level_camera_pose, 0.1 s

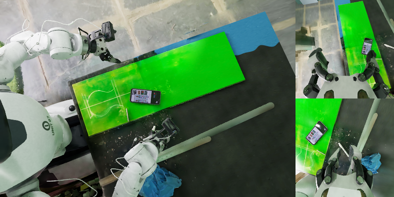R 71 970 -27, 38 86 35, 65 2 -76, 26. L -124 889 351, 80 58 17, 21 0 -98, 120. Camera 1162, 1 99 14, 100 -1 0
R518742243538586535565502424026 L469722338580558517521500402120

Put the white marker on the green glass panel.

R513746246528590533575501434024
